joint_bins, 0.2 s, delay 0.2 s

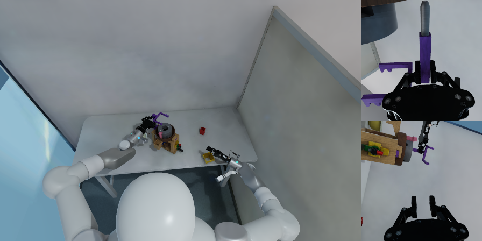R joints 40 58 -65 -63 -62 -32 -63, 508 -248 166, 49 85 20, -36 -1 93, 22. L joints -92 34 120 -74 81 28 -5, 690 84 248, 84 -55 0, 55 84 -1, 13. Camera -57 -51 1142, 63 -3 -78, -3 -100 1

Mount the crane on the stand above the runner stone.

128 128 129 128 128 128 128 77 128 128 128 128 128 128 128 0
